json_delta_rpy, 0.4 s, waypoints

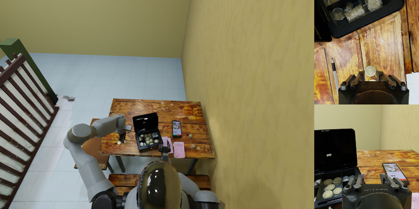R 501 -56 122, 95 -1 -30, -1 -100 0, 39. L 525 288 34, 0 0 -100, -99 13 0, 29. Camera -117 16 1252, 66 0 -75, 3 -100 3

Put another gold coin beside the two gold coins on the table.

{"right": {"rotation": {"roll": -0.1, "pitch": 0.0, "yaw": 0.0}}, "left": {"position": {"x": 0.4, "y": 4.1, "z": -14.1}, "rotation": {"roll": 0.0, "pitch": 0.0, "yaw": 0.5}, "grip": 0.00}}
